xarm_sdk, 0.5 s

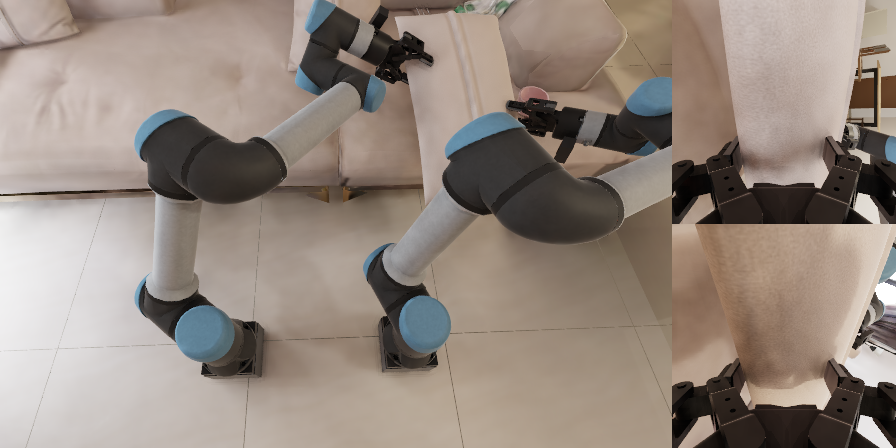R 477 -506 484, 52 83 -21, -23 37 90, 68. L 589 -285 529, -13 -89 -44, -19 -41 89, 67. Camera -171 -48 1140, 47 -1 -88, -4 -100 -1
right.set_servo_cartesian([476.5, -506.0, 484.1, 103.0, 22.6, 152.7])
right.set_gripper_position(680)
left.set_servo_cartesian([589.3, -284.8, 529.1, 116.5, -6.8, -11.7])
left.set_gripper_position(669)

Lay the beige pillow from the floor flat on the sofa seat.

right.set_servo_cartesian([519.9, -487.2, 463.2, 110.1, 12.2, 151.7])
right.set_gripper_position(281)
left.set_servo_cartesian([644.7, -276.4, 474.5, 111.8, 5.2, -15.3])
left.set_gripper_position(304)
